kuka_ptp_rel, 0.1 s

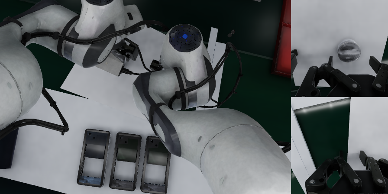R joints 22 40 2 -101 -2 142 35, 601 -33 12, 0 0 -100, 18 98 0, 46. L joints -12 34 -2 -104 2 138 -5, 632 154 59, 0 1 -100, 19 98 0, 88. Camera 346 -15 898, 20 5 -98, 24 -97 0

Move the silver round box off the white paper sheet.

R: GRIP(45.2)
L: PTP_REL {A1 0.01, A2 -0.03, A3 0.01, A4 -0.05, A5 0.00, A6 -0.01, A7 0.01}
L: GRIP(88.4)
